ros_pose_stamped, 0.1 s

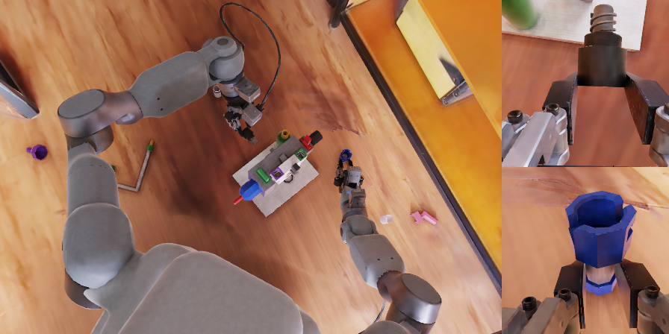R 565 -121 24, 77 39 -50, 46 -89 1, 21. L 448 194 200, -22 -29 -93, -95 27 14, 32. Camera 122 3 1427, 19 10 -98, 46 -89 0
right_pose: {position: {x: 0.5653, y: -0.1208, z: 0.0241}, orientation: {x: -0.841, y: -0.206, z: -0.487, w: 0.115}}
right_gripper: {position: 0.0213}
left_pose: {position: {x: 0.4483, y: 0.1942, z: 0.1996}, orientation: {x: 0.602, y: -0.777, z: 0.047, w: 0.179}}
left_gripper: {position: 0.0320}

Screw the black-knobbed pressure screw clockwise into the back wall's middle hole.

right_pose: {position: {x: 0.5653, y: -0.1210, z: 0.0241}, orientation: {x: -0.841, y: -0.206, z: -0.487, w: 0.115}}
right_gripper: {position: 0.0000}
left_pose: {position: {x: 0.4499, y: 0.1797, z: 0.2071}, orientation: {x: 0.594, y: -0.779, z: 0.036, w: 0.200}}
left_gripper: {position: 0.0000}
